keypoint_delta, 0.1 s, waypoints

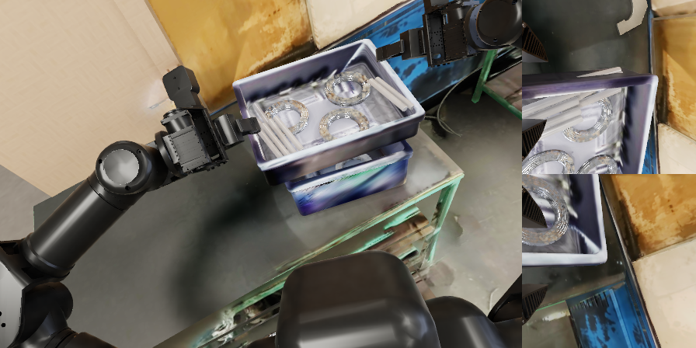R 156 618 687, -36 68 64, 93 25 25, 58. L -191 570 479, 12 77 62, 96 -26 13, 58. Camera 875, -21 82 53, 97 25 0

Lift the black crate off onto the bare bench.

R496512506513504503487496497 L517515513463509505489491503
